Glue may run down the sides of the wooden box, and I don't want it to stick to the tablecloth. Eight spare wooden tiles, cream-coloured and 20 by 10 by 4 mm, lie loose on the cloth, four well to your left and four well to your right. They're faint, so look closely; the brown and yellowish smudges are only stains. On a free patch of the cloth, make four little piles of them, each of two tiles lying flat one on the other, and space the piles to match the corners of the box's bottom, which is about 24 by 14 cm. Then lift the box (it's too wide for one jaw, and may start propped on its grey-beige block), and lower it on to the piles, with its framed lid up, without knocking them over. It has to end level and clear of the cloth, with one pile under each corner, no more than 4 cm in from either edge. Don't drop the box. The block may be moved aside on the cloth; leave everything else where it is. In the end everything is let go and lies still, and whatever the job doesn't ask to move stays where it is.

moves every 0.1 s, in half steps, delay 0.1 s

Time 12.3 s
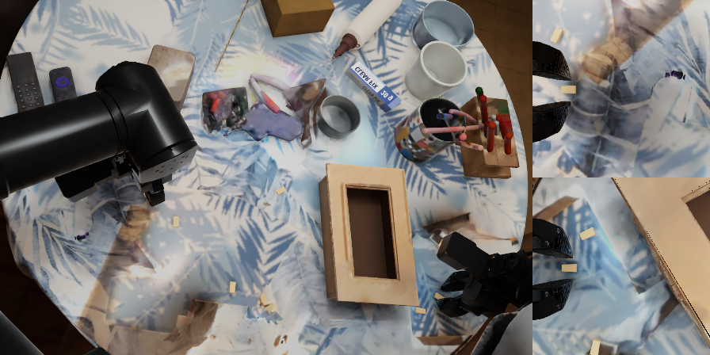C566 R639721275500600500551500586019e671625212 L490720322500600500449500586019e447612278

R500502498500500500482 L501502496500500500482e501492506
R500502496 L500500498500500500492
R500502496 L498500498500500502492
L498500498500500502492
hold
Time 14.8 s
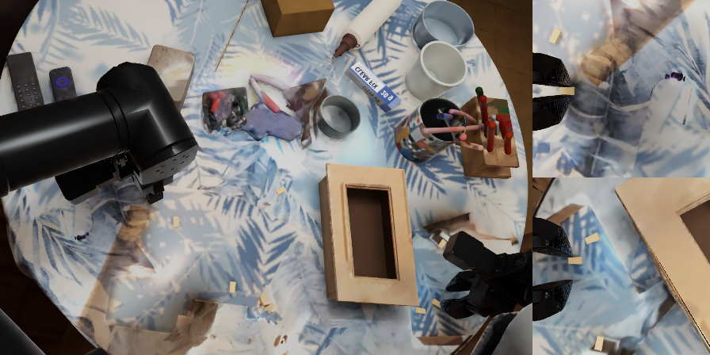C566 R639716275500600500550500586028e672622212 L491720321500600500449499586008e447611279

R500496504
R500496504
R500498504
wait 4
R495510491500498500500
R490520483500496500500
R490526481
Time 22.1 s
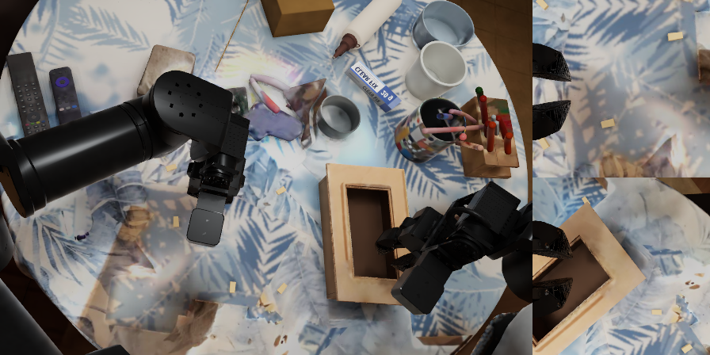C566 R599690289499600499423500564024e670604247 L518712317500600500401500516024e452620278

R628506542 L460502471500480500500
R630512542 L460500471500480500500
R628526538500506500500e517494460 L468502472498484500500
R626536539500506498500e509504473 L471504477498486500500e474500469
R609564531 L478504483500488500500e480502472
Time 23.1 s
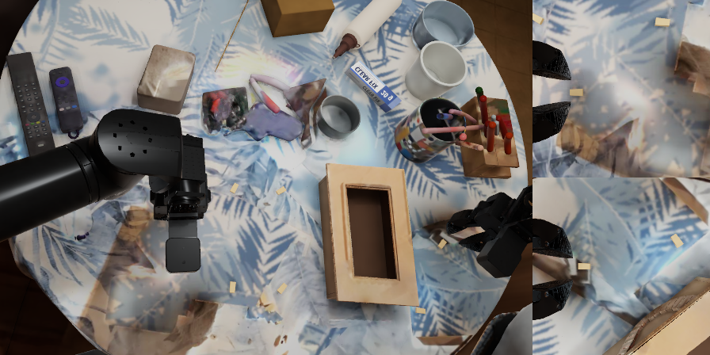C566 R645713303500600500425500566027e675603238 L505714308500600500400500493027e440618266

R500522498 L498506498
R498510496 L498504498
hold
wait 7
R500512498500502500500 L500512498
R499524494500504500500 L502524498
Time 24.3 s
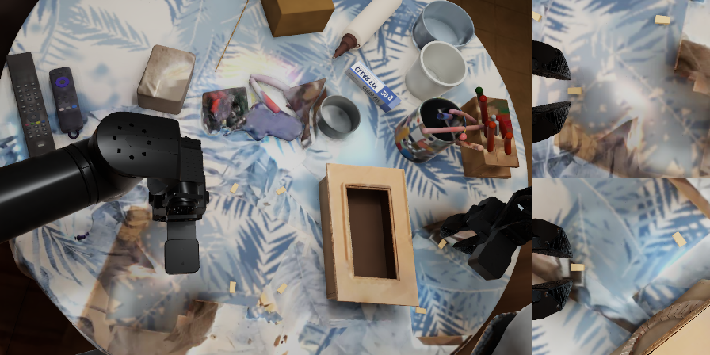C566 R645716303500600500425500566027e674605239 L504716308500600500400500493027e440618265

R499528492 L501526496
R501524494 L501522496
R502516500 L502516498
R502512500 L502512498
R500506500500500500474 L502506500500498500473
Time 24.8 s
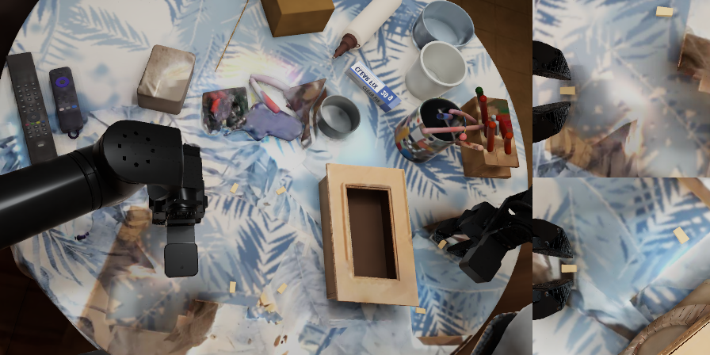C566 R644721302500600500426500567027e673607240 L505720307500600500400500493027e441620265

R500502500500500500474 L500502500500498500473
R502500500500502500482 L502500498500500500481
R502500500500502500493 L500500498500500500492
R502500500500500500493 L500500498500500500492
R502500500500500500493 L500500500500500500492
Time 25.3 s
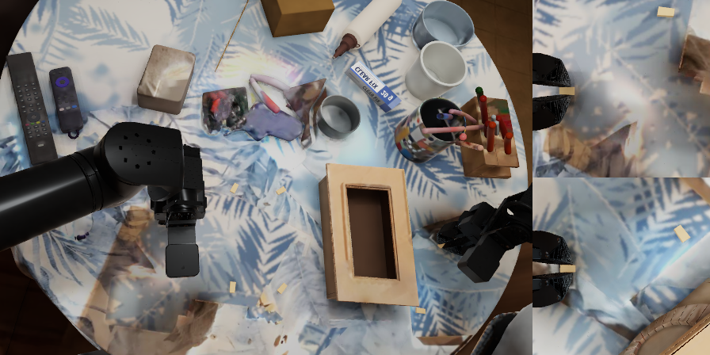C566 R644722302500600500426500567008e674606239 L505721307500600500400500492008e441620265

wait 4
R500478500 L500490500
R500454500 L500480500
R489414507 L502464500
R479390513502504502493 L502454500500502500492
R445388525504506501493 L506456481502504498492
R417398531504506500493 L509462463502506498492
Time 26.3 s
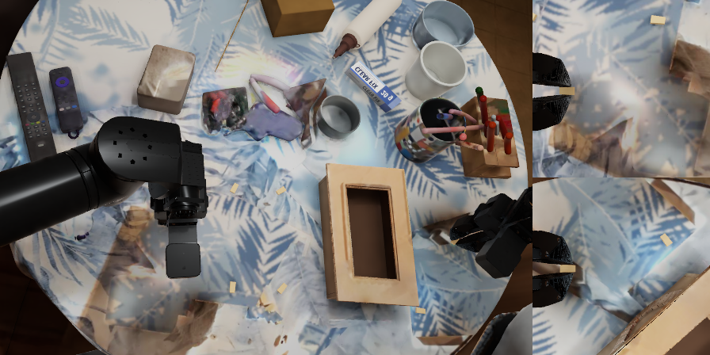C566 R642705302501600499428501569008e676602237 L505714306500600500400500493008e439618264

R383422533502504502493 L511480440500506500492
R370442539502504502493e467530555 L514492434500506500492
R362466538502504502493e452544567 L520500431498506500492
R359480536500506504493 L524500431498506500492
R361490532500506502493 L534500437500508500492
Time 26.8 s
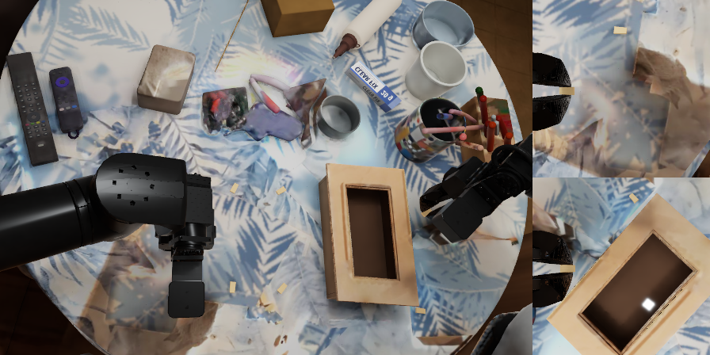C566 R615691311501600500433501575008e669605248 L509711292500600500400500497008e436616260

R363494535500506502493 L541500438500508500492e510532485
R363496535500504502493 L556500451498506498492e523544491
R367498535500506500493 L565498460498506498492
R365500535502506500493 L570498477500506498492
R367504535500506500493 L572500481500506498492
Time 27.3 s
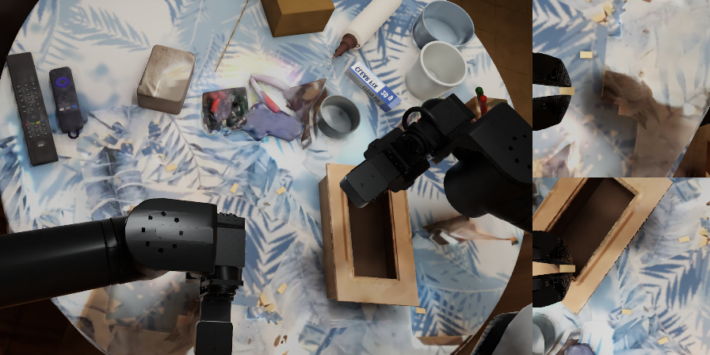C566 R581690320500600500439500579008e647613266 L520711280499600500400499503008e440624259

R383536529500506500493 L563508488
R399568527500508500493 L554514493
R437602512 L532522496
R464616504 L518524500
R492598499 L506522501
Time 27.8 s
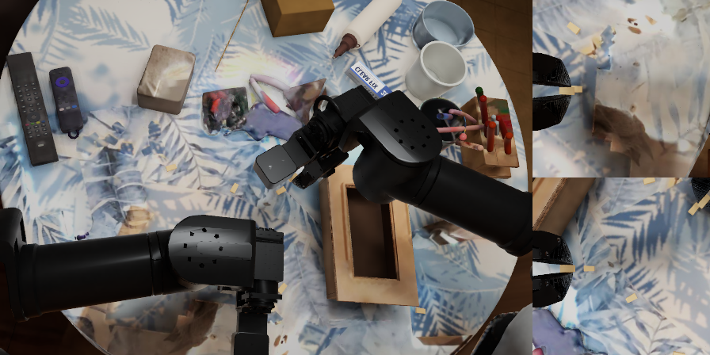C566 R556708327499600501443499582008e622621274 L532714278500600500400500505008e449633260

R498568496 L504518498
R498538500 L500514498
R498526498 L500512498
R496512499 L500506500
R496504499
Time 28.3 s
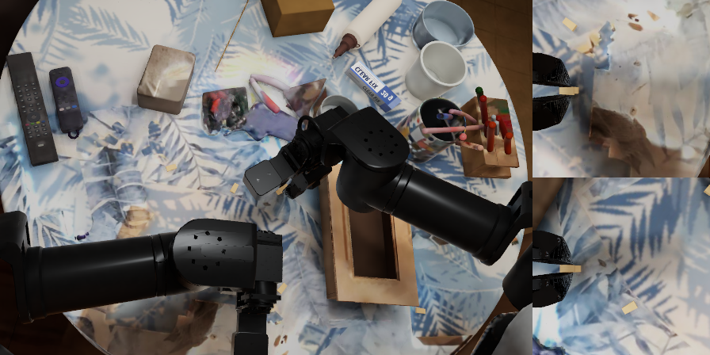C566 R557718326500600500444500583008e617625272 L532717277500600500400500505008e450634260

R496498500
R496498500
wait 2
R496504499 L502506500
R494508499 L502510498
R496510497 L502510498
R500510498 L502508498
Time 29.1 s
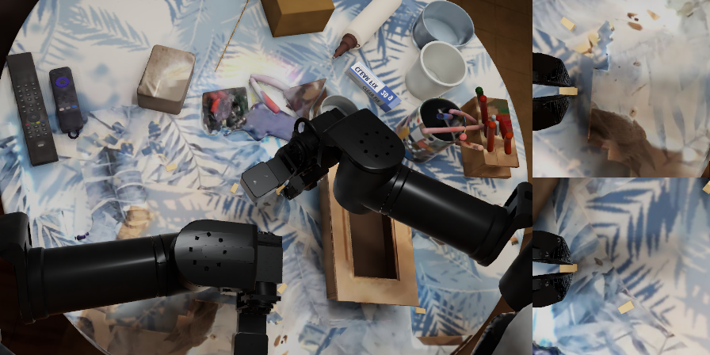C566 R555719326500600500443500582008e616625272 L533719277500600500400500505008e451635260

R502506498500500500514 L500504498500502500514
R502502500500500500513 L500502498500502500512
R500502500500500500511 L498500500500500500510
R502502500
hold
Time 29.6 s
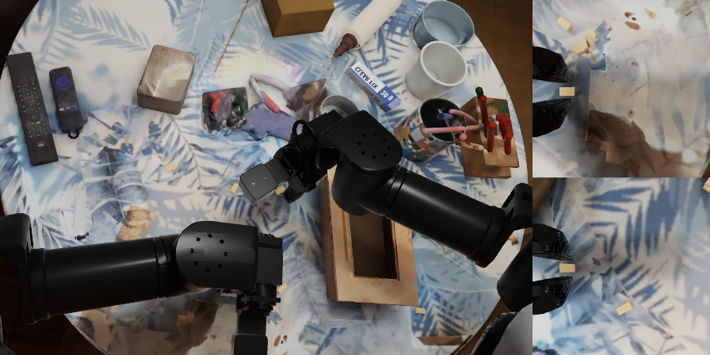C566 R555720326499600500443500582020e615625272 L533720277500600500400500506018e451635260

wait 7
R502478500 L500488500
R502456500 L500476500
R504418501500504500500 L483466506500502500500
R506392499 L465462512500506500500
R526384483502512502500 L440476522502518500500
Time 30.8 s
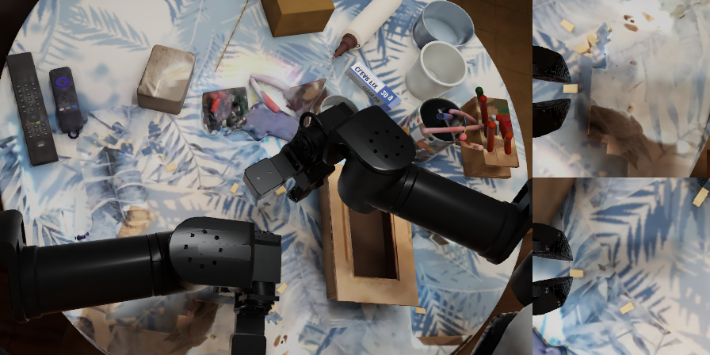C566 R556710324501600499445501583020e621623272 L530715277500600499400500507019e448632260

R548390464502520502500 L429490527502528500500
R573422442502520502500 L423498542502532502500
R584448431502520502500 L428498555502532502500
R597478419500520500500 L438498568502532502500
R596492415500520500500e598484445 L449498575502532502500
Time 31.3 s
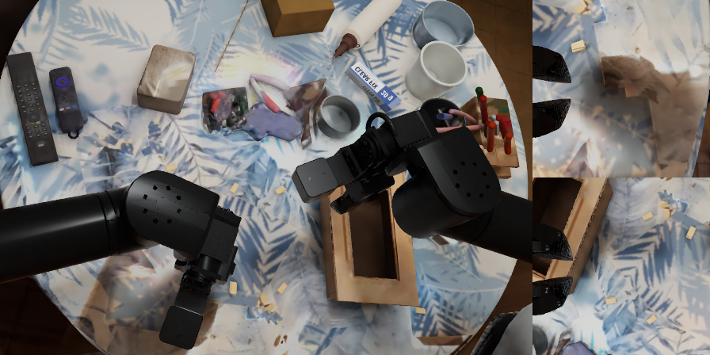C566 R573690312500600501461499592020e641618268 L515713284501600499406501533019e441621263

R600500413498520500505e595478440 L460498584502530502506
R602500415498520500505 L469498587502530502506
R602500417500522500506 L477498590502532500506
R600500415500522500500 L483498589502532500500
R598500413498522500500 L487496588502532500500e542500543
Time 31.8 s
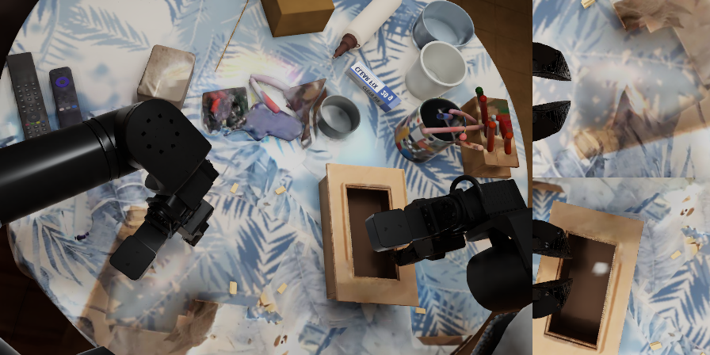C566 R599690291500600501480500598026e664614249 L506713303500600499420501560025e445617273

R600500417498522500500 L491494588502532500500
R598508417500522500500 L493494588502532500500
R597518419500522500500 L493494586502532500500
R569562439498522500500 L493494575502530500500e524450545
R546602462498524500500 L490496568500528502500e522444544
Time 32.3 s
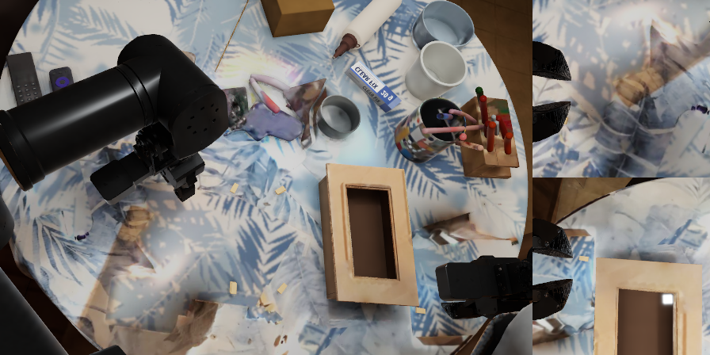C566 R623693272500600501499499600027e679606223 L503713324502600500440501580026e454614283

R519606475496520500500 L485502556500522504500
R506590487498514500500 L487506542502516504500
R498562498500506500500 L493512523500508502500
R500542498 L496514513
R498520502 L499510506
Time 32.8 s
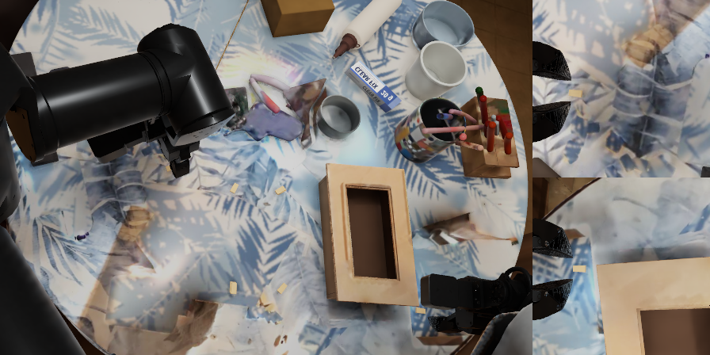C566 R628715268501600500512500599027e677612219 L501715334501600499452501588026e458607289

R498508500 L500502504
hold
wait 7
R500512500500504500500 L498512500502512500500
R498524498500506500500 L496522500502524502500
R500526498 L495526493500518502500
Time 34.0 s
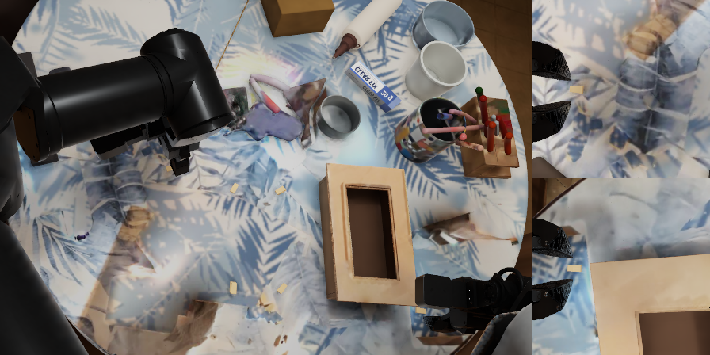C566 R627717268500600500513500599027e676614219 L501716336501600501457500590026e459607289

R500522500 L497522494500506500500
R502516502 L500516498
R500510502 L498514496
R500504502500502500473 L500508496498500500474
R500500502500502502473 L501504496498500500474
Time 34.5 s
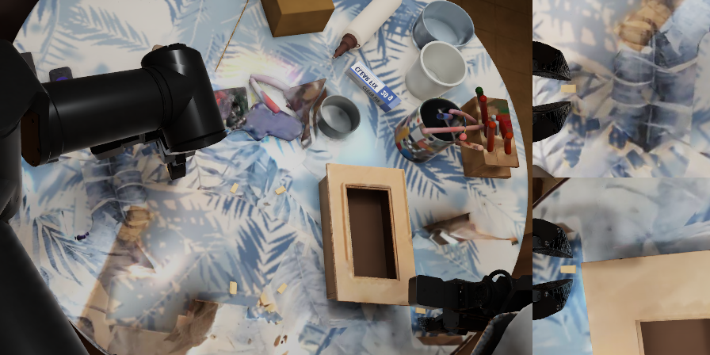C566 R627722268500600501514499599019e675616220 L501720335500600501462500593019e459608289

R500500498500500500482 L500502496500500500482
R502502498500500500493 L500502498500500500492
R504502498498500500493 L500502496500500500492
R502500498498500500493 L500502498500500500492
hold
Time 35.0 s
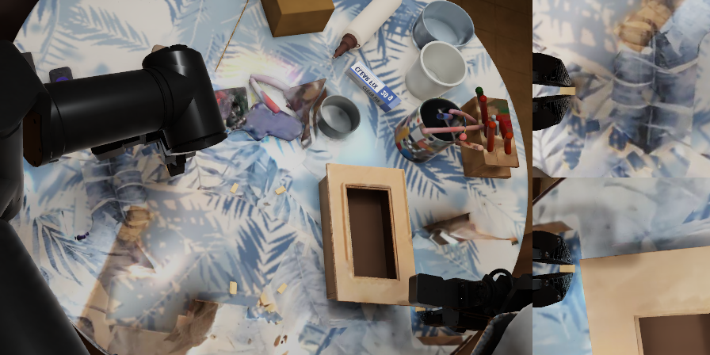C566 R627722269500600500514500599008e675616220 L501721335500600501462499593008e459608289

hold
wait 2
R502478498 L500492498
R502454498 L500482498
R497412506502490500493 L502466500500492500492
R494384513504478501493 L505454507500484500492
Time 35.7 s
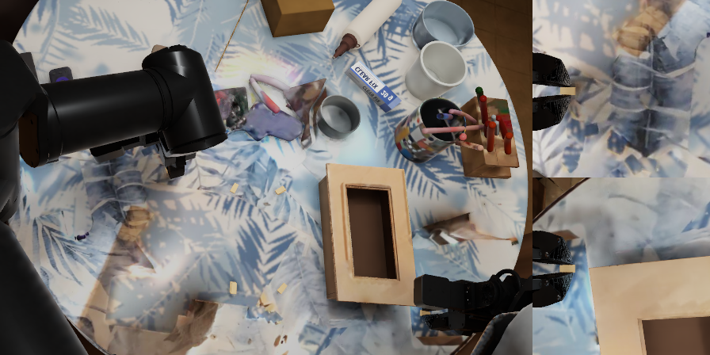C566 R628716266500600498514502599008e676613219 L501719334500600500461500592008e459608289

R480368517504468501493 L523456505502476500492
R470366514504462500493 L538460501502470500492
R422404522506458501493 L555476491500468498492
R390444524504458501493 L560486493502466498492
R361478519500456504493e443578604 L561496488500466496492e533522506
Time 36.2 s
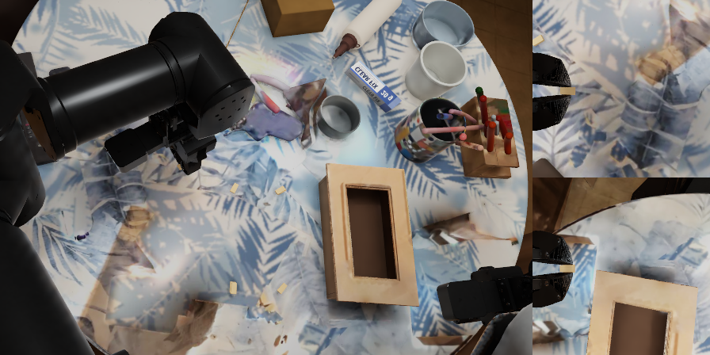C566 R614688269501600499480501598008e676607227 L509711332498600501438498579008e463612289

R362492523502456502493e428570614 L561498488500466496492e527508509
R359502520502458502493 L548498498502466502492
R362500521502458502493 L553498491500466500492
R364508523502458500493 L555504485498466500492
R366518525502458500493e392510602 L553506487500466500492
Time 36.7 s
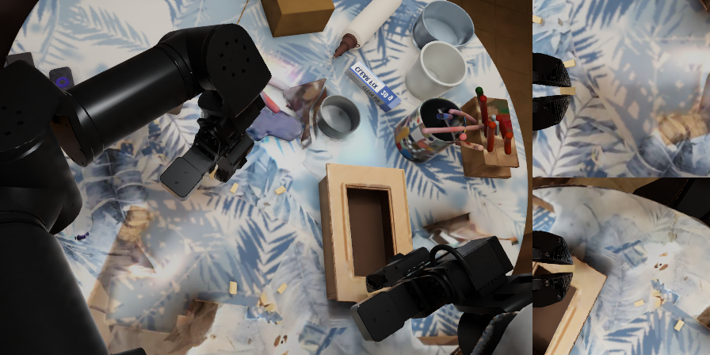C566 R583688273500600499449501586008e659620250 L522710329500600501419499559008e468617290

R378546521502458500493e403506579 L547512488500474500492e512516497
R392568524504458500493 L543516487500482498492
R427596513500472500493 L527518493500492500492
R454612506500486500493 L518520496
R484594500 L506520501
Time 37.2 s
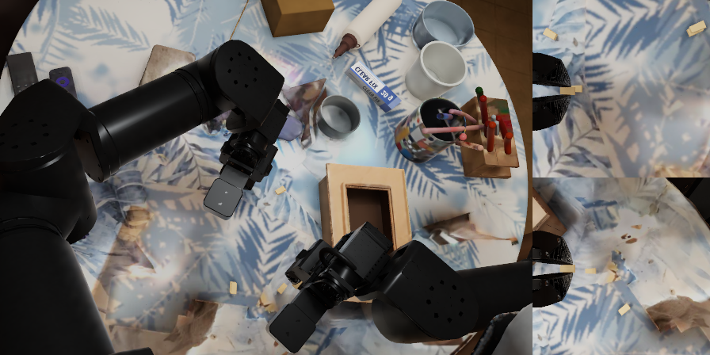C566 R558705278500600501425499566008e638626264 L532714326500600500410500543008e472621288

R494568497 L502516500
R496540502 L500512502
R496526499 L502510502
R494510501 L502506502
R496502500
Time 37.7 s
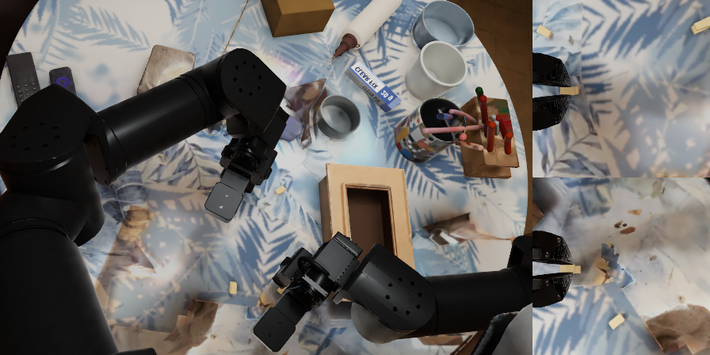C566 R557718277501600500424501565008e634631262 L532717326500600500410500543008e473622288

R494498503
R494498503
R494496503
R494496501
R496498500
R496498500
R496498502
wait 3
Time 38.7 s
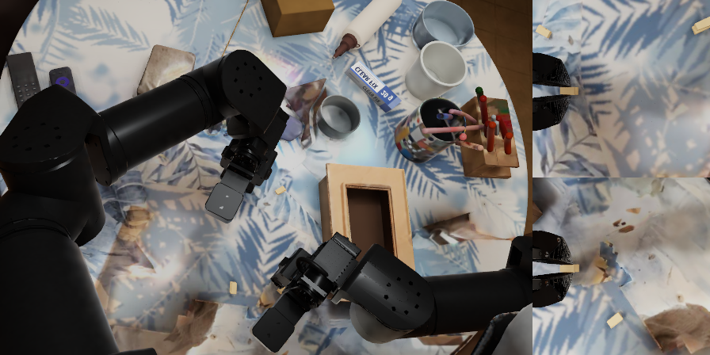C566 R556718277500600500424500565008e634631262 L532718326500600500410500543008e474623288

hold
R500504500 L500504500
R500510500 L500508500
R502510498 L500510500
R502510498 L500508498
R502506498500500500514 L500506496500500500514
R502504498500500500513 L500504496500500500512
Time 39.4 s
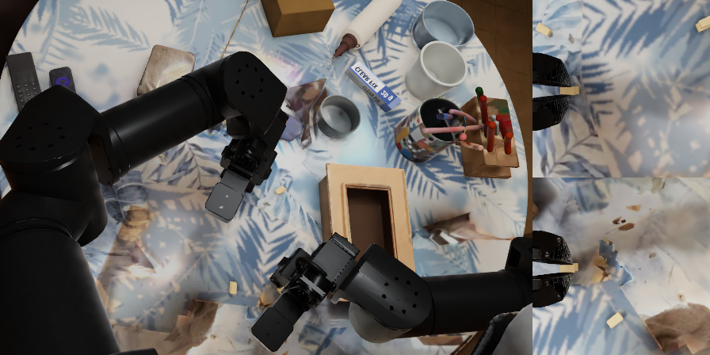C566 R556720278500600501424499565009e634632261 L532719327500600501410499543009e474623288

R502502498498500500511 L500502496498500500510
R501502496
hold
R504502501
R504502501
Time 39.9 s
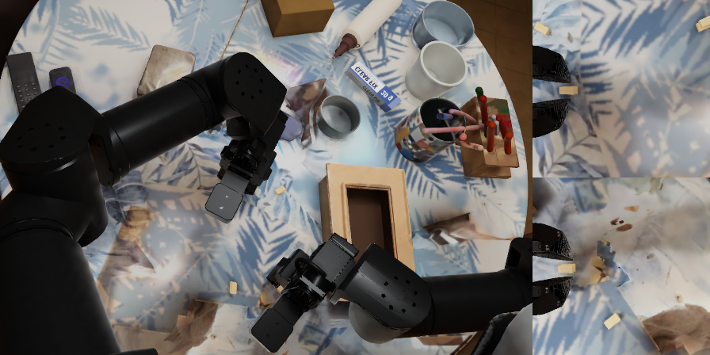C566 R555720277499600500424500565020e634632261 L532719327500600500410499543019e474623288

hold
hold
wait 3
R500484500 L500476500
R500468500 L500454500
R500442502 L506450499492478503500
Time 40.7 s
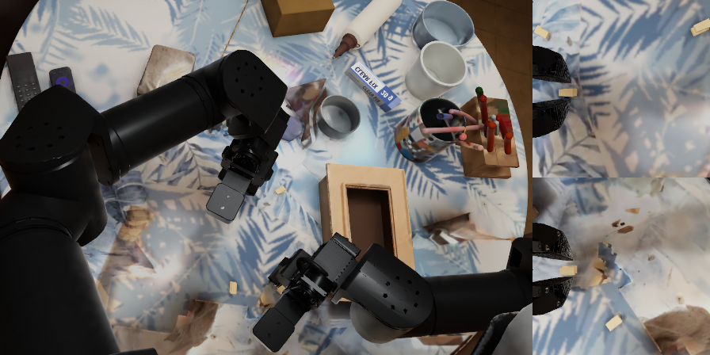C566 R556719277500600499424500565020e635631261 L533717326499600499410500543019e474623288

R502426504 L511458493481454506500
R517414510493510509500 L521474487475444507500
R532408516482522518500 L528484482472444505500
R558418529479528525500 L531494476472446502500
R571428533479530529500 L531500474472446500500
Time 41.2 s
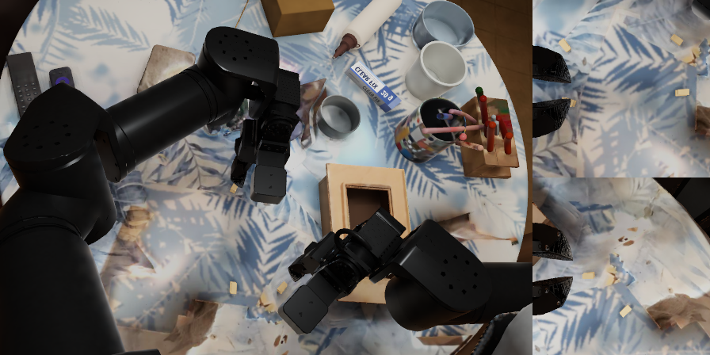C566 R561700278491599490431501572020e645625260 L538708322500598480400500504019e476623289

R587450535479532529505 L531502474471444498508
R589462537481532529505 L533504474471444494508
R598478540481532529513 L533502474472446489513
R600484540484532530510 L533502474472446489509
R604494541486534530516 L531502474474446485513
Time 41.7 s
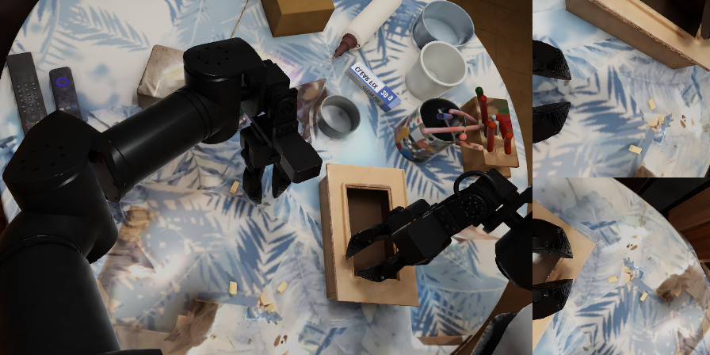C566 R584689286458588478453499588031e668616240 L548707316523588459413500451031e474630283

R604500539486534530511 L533502474478444483509
R606506539486532532516e518498451 L529504474480444482513
R604510539488532532511e505512463 L531502472479446480509
R601522536490532532516 L529502472481446476513
R599528536490532533511 L527502472485446476509
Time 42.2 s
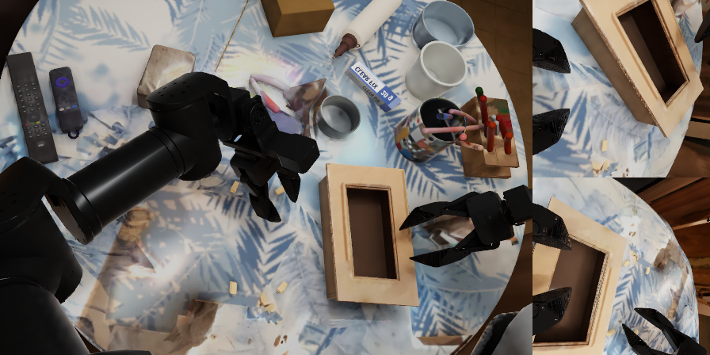C566 R609689296429569485478498598052e672616230 L558707311559573465447502415048e464636270

R581552534492532533516 L527502472487446475513
R561570533494532533511 L528502470489446473509
R522574515495520523510 L527502470491446473513
R495568507497510510505 L524504469493448473509
R482544504 L526504468496468482508e498526422
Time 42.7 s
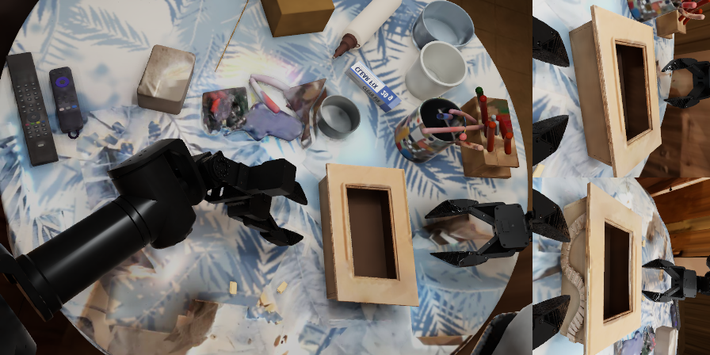C566 R621702302414551499498500600068e664628234 L566706307583555493490502401063e456642253

R484530502 L528506464497486494505e510522450
R492512503 L522498485500494498500
R494504503 L507498493
hold
R494498501 L498502498
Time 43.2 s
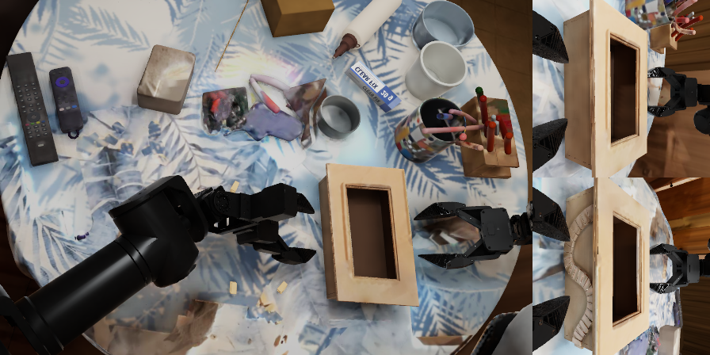C566 R619708302413550500499500600070e658632237 L570707302587550501501501400069e456646243

R494498501 L498504498
R496498500 L498504498
hold
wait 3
R488500500 L514502500498498500500
R476500499500502500500 L528502500
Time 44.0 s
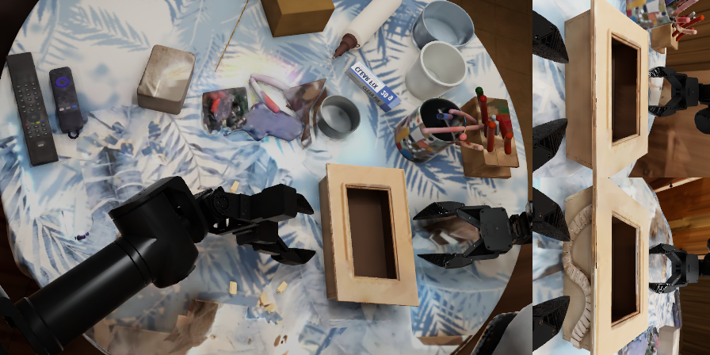C566 R618707302413550499499500600070e658632237 L570707302586550501501501400069e456646243

R473500497 L536498499
R477502493 L532498502500498498500
R481502494 L525500503
R487504496 L518500500
R491504495 L514500502
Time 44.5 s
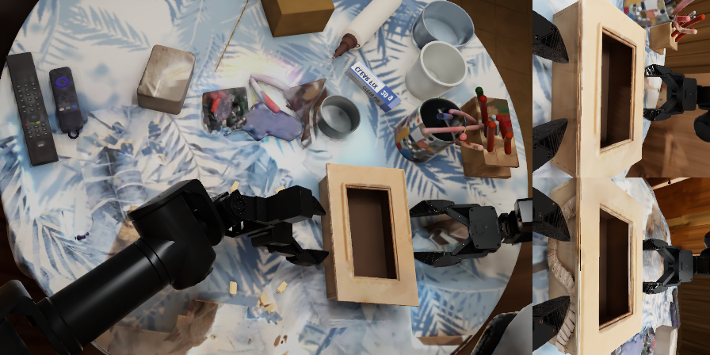C566 R613707303413550500500499600070e660631234 L577708302587550502503499400069e461648243

R492502497 L512498500
R496502497 L506498501
R501502496 L504498501
R501502496 L504498501
R502504498 L504498500
